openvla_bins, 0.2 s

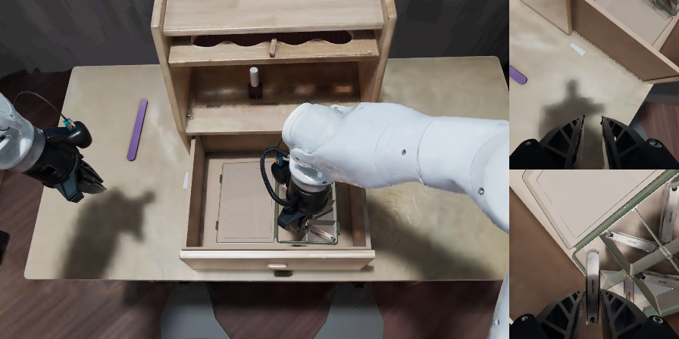R 96 114 772, -7 66 75, 66 -54 53, 13. L -296 30 712, 33 37 87, 54 68 -50, 18. Camera 867, -5 -39 -92

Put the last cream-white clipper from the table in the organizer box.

127 129 129 128 128 128 0 128 128 128 128 128 128 53
